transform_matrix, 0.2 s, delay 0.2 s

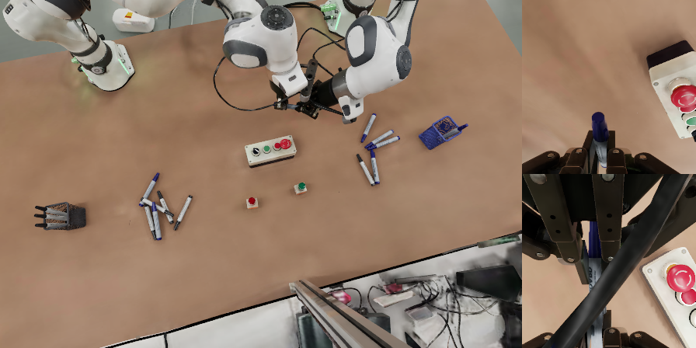R 390 100 153, 6 13 -99, 88 -47 0, 15. L 415 147 162, -27 -49 -83, 88 -48 0, 15. Camera 827 -93 951, -26 7 -96, 24 97 0
right matrix: 0.470 0.880 0.065 0.390 0.871 -0.474 0.126 0.100 0.142 -0.003 -0.990 0.153; gripper: 0.015
left matrix: 0.397 0.877 -0.272 0.415 0.725 -0.481 -0.492 0.147 -0.563 -0.002 -0.827 0.162; gripper: 0.015

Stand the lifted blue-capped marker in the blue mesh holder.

right matrix: 0.476 0.877 0.065 0.391 0.868 -0.480 0.126 0.096 0.142 -0.003 -0.990 0.166; gripper: 0.030
left matrix: 0.393 0.880 -0.268 0.419 0.733 -0.476 -0.486 0.158 -0.555 -0.005 -0.832 0.162; gripper: 0.000
